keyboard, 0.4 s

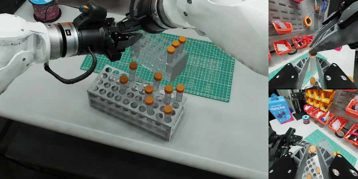R 5 494 555, -37 69 62, 86 0 51, 20. L 1 536 558, 85 32 43, 46 -4 -88, 15. Camera 765, 0 80 60, 100 0 0

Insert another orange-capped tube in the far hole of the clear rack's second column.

R> d1 f1 x6 L> z14
